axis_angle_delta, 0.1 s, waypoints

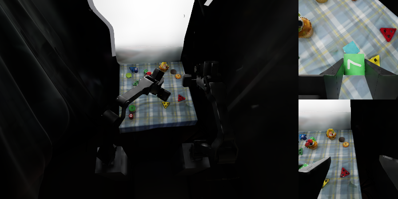R 353 -254 271, 76 -1 -65, 0 -100 1, 86. L 381 -54 99, 39 -32 -87, -62 -78 0, 26. Camera -176 34 979, 49 -3 -87, -5 -100 1

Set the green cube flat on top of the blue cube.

right position: 0.0 0.0 0.0; rotation: -0.92 -0.37 -0.16 0.1
left position: 1.3 -1.0 -0.1; rotation: -0.20 0.04 -0.98 0.6; gripper: 0.0
